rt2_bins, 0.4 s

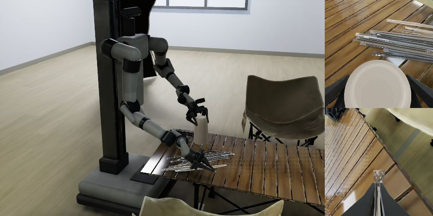R 576 -291 65, 87 7 -49, -35 -63 -70, 6. L 423 89 129, 64 -52 -57, -63 -77 -1, 74. Base. Camera 867 -1673 875, -34 88 -34, 93 36 0

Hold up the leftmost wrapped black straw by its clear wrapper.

0 133 103 131 143 127 107 255 131 126 122 130 129 128 67 128 128 128
